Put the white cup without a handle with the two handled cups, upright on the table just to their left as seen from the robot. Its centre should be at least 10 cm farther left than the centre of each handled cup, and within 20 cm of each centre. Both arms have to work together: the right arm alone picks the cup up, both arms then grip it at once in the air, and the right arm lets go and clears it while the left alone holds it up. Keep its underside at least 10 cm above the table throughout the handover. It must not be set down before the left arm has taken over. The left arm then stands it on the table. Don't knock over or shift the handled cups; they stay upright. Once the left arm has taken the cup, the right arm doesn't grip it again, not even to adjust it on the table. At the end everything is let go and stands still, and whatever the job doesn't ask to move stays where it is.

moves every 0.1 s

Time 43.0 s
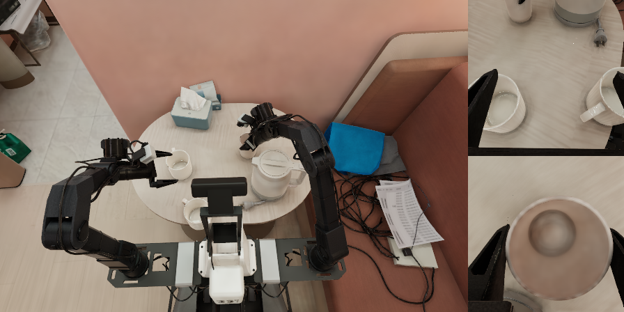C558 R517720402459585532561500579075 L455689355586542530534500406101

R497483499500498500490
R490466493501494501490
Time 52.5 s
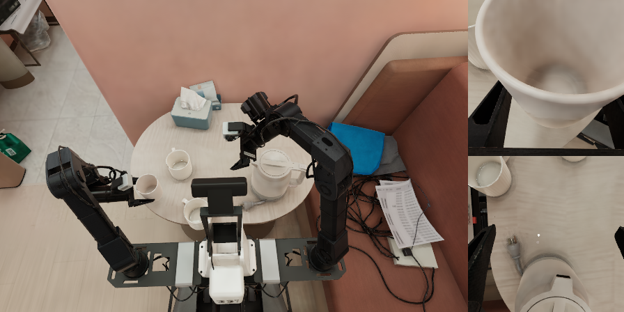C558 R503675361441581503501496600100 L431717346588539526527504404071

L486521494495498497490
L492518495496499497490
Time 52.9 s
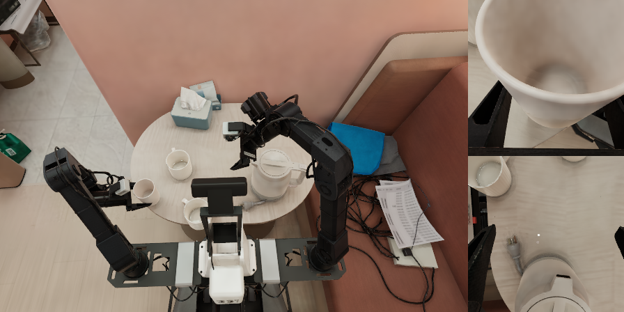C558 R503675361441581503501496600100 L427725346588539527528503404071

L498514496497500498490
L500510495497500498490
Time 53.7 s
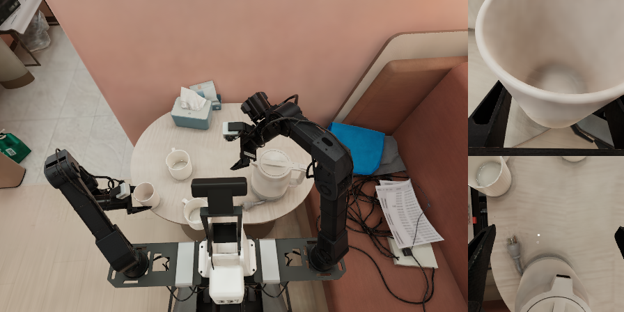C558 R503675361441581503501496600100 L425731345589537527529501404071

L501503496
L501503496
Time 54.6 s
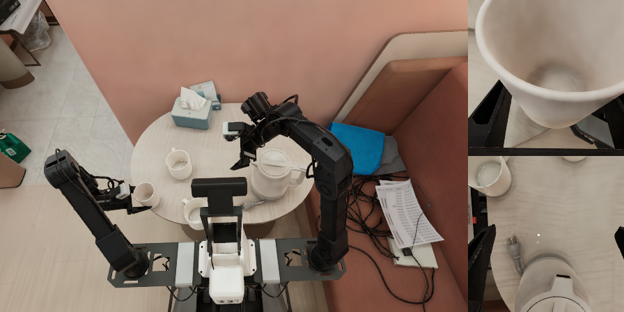C558 R503675361441581503501496600100 L425731345589537527529501404071

L501503497499500501532
L501503497499501501532
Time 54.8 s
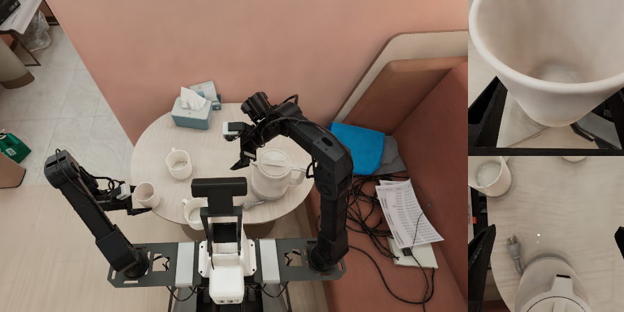C558 R503675361441581503501496600100 L425732345589538527528501404088

L501499498499500499522
L500499499499500499505
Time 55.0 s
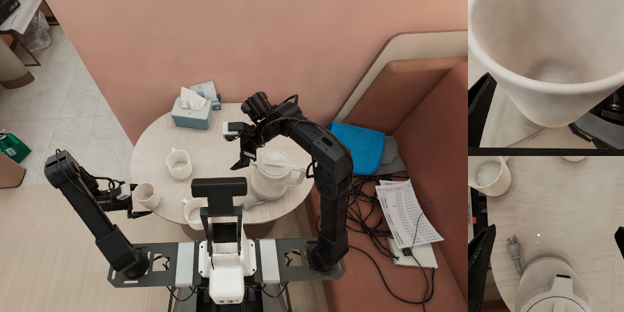C558 R503675361441581503501496600100 L426732344589538526528500404100

hold
hold
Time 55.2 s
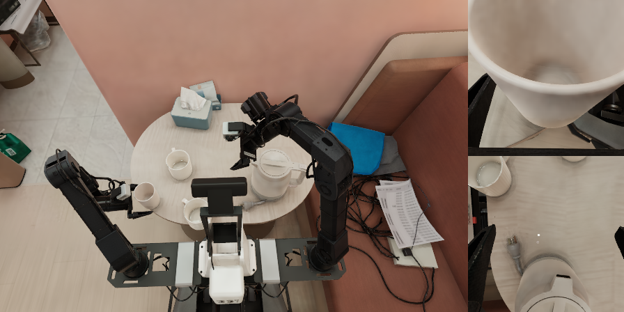C558 R503675361441581503501496600100 L426732344589537526528500404101

hold
L494495500
L488491500501500501500
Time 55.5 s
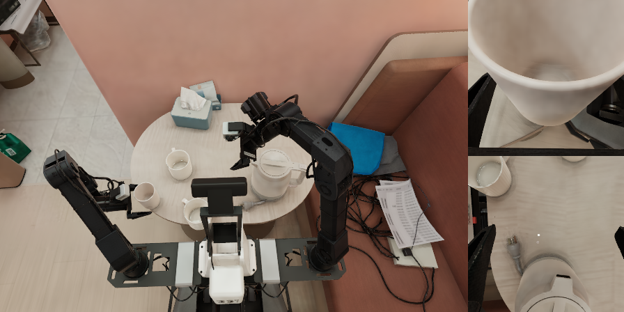C558 R503675361441581503501496600100 L425731344589537525528499404101

L475485498501499504500
L466479495500499506500
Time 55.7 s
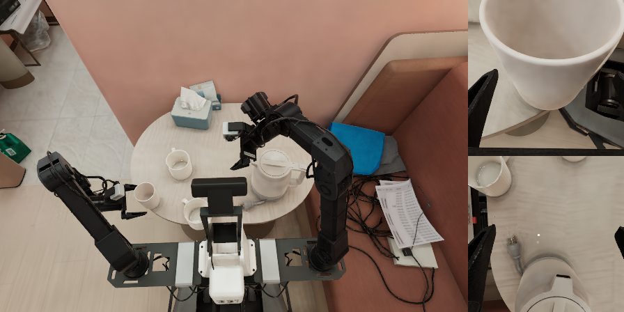C558 R503675361441581503501496600100 L422729342589539525527499404101

L464472495499498507500
L467470496499499508500
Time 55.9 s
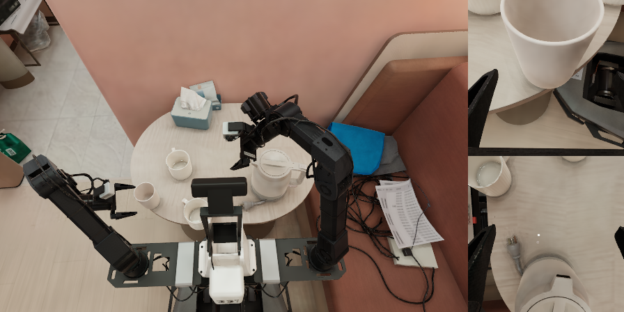C558 R503675361441581503501496600100 L413722340586544524528498404101

L476476498500499508500
L484483499501499506500
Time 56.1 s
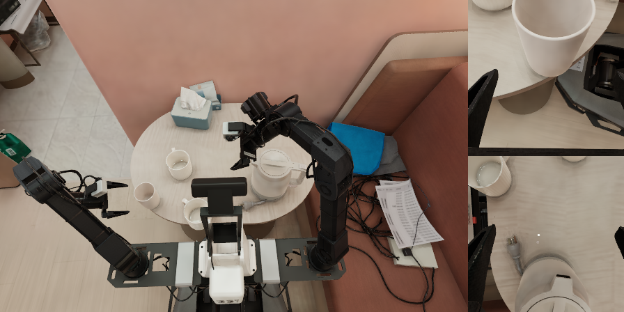C558 R503675361441581503501496600100 L409719340584548525528500404101

L492491500
L497496501
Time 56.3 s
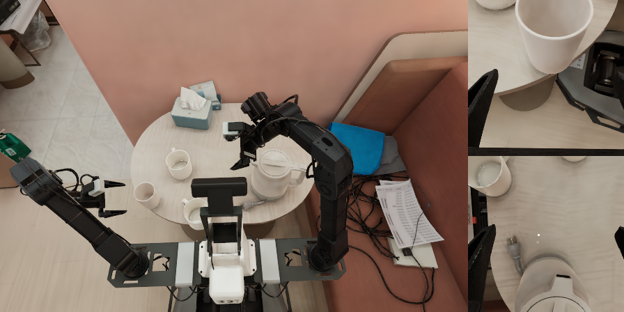C558 R503675361441581503501496600100 L408717340583549525529500404101

hold
hold
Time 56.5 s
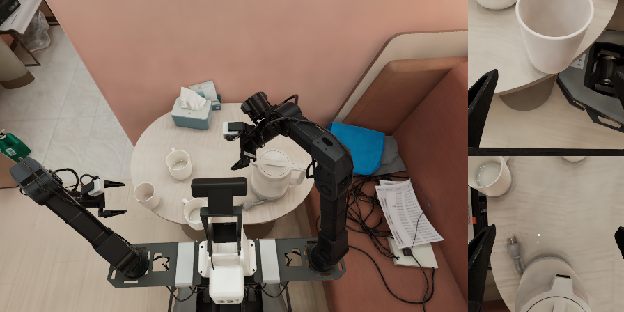C558 R503675361441581503501496600100 L408717340583549525529500404101

hold
hold
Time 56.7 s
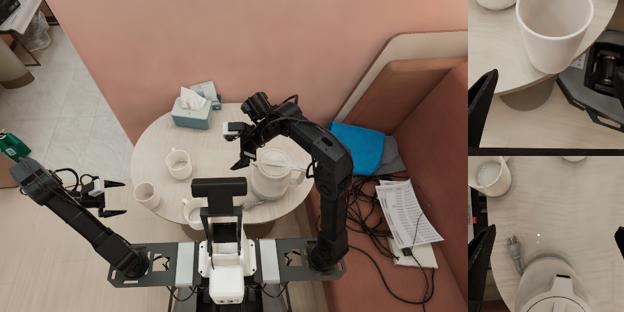C558 R503675361441581503501496600100 L408716340583550525529500404101

hold
hold
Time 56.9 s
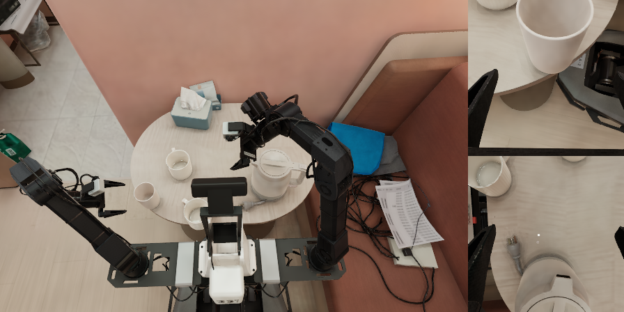C558 R503675361441581503501496600100 L408716340583550525529500404101

hold
hold
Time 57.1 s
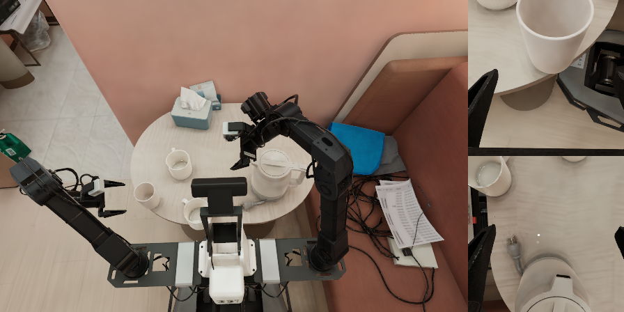C558 R503675361441581503501496600100 L408716340583550525529500404101

hold
hold
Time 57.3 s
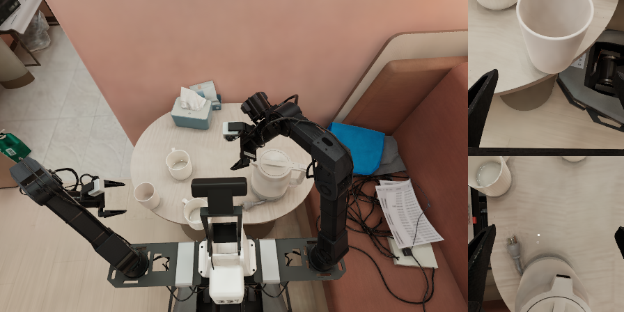C558 R503675361441581503501496600100 L408716340583550525529500404101

hold
hold
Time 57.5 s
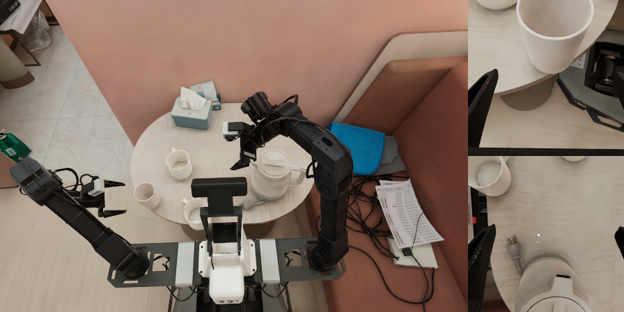C558 R503675361441581503501496600100 L408716340583550525529500404101

done
